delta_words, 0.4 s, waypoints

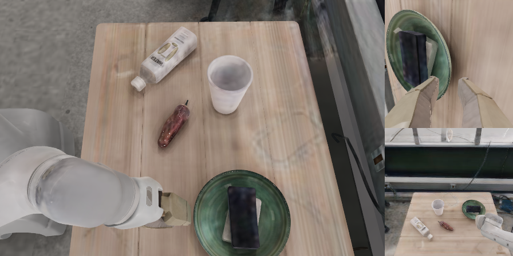R -24 632 132, 56 83 4, -83 56 -6, 45. Camera 731, 0 89 45, 100 0 0

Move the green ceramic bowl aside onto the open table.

R right 37 down 56 away 3 tipaway 0 close 1
